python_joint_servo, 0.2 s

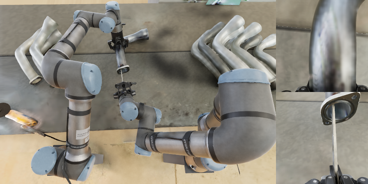R joints -10 -103 -130 -17 51 62, 387 48 120, 66 14 -73, 19 -98 -2, 6. L joints -101 -140 -50 -92 84 -19, 707 84 95, -24 -5 -97, 15 -99 2, 58. Camera 1 -22 970, 40 -2 -91, -2 -100 2
right.servo_j([-0.181, -1.798, -2.270, -0.305, 0.895, 1.083])
right.gripper.move(0.006)
left.servo_j([-1.763, -2.451, -0.880, -1.607, 1.472, -0.334])
left.gripper.move(0.058)

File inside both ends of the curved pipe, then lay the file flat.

right.servo_j([-0.186, -1.763, -2.274, -0.353, 0.890, 1.074])
right.gripper.move(0.000)
left.gripper.move(0.018)
